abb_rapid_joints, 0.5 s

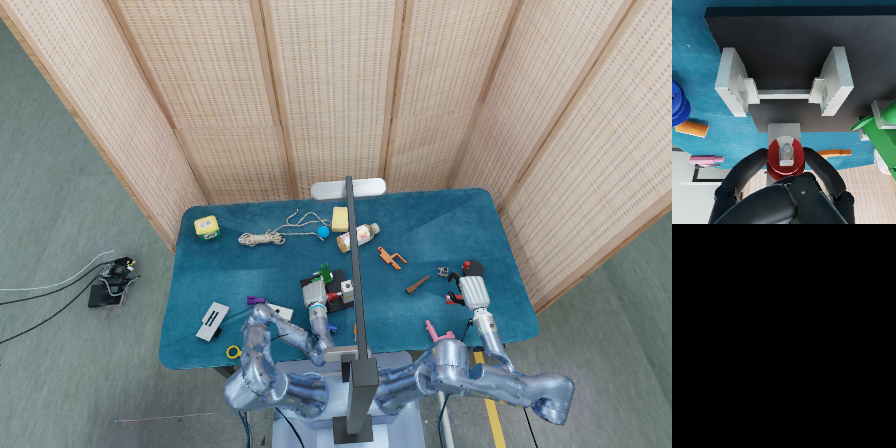R joints -17 -75 36 -91 -116 61 9, 320 -364 194, 36 72 -59, 85 0 52, 31, tips -32 98 112, -52 121 134, -52 87 95, -55 85 65, -70 83 53. L joints -65 -119 -19 -95 10 103 38, 363 44 60, 17 -68 -71, 97 23 1, 29, tips 21 100 116, 44 120 138, 38 76 82, 48 74 63, 62 70 51. Camera -181 36 1406, 54 -2 -84, -6 -100 -1
T_ROB_R: MoveAbsJ [-17.3,-75.2,36.3,-91.3,-116.3,61.4,8.9], vmax, fine, tool0;
T_ROB_R: g_MoveTo 30.7;
T_ROB_R: Set_thumb [-31.6,98.3,112.4];
T_ROB_R: Set_index [-51.5,121.2,134.1];
T_ROB_R: Set_middle [-52.4,86.8,94.9];
T_ROB_R: Set_ring [-55.1,84.6,64.8];
T_ROB_R: Set_little [-70.4,82.7,53.1];
T_ROB_L: MoveAbsJ [-64.8,-119.1,-19.1,-95.2,9.5,102.9,37.6], vmax, fine, tool0;
T_ROB_L: g_MoveTo 29.3;
T_ROB_L: Set_thumb [21.1,99.7,115.5];
T_ROB_L: Set_index [44.4,119.6,138.1];
T_ROB_L: Set_middle [38.2,75.8,82.4];
T_ROB_L: Set_ring [48.3,74.5,63.2];
T_ROB_L: Set_little [62.4,70.3,51.2];

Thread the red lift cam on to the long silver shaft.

T_ROB_R: g_MoveTo 34.8;
T_ROB_R: Set_thumb [-31.2,98.6,111.6];
T_ROB_R: Set_index [-51.5,121.0,134.1];
T_ROB_L: MoveAbsJ [-68.5,-119.8,-19.4,-93.2,6.6,102.7,35.8], vmax, fine, tool0;
T_ROB_L: g_MoveTo 0.1;
T_ROB_L: Set_thumb [21.3,99.5,116.0];
T_ROB_L: Set_index [44.3,119.3,138.0];
T_ROB_L: Set_little [62.3,70.3,51.1];
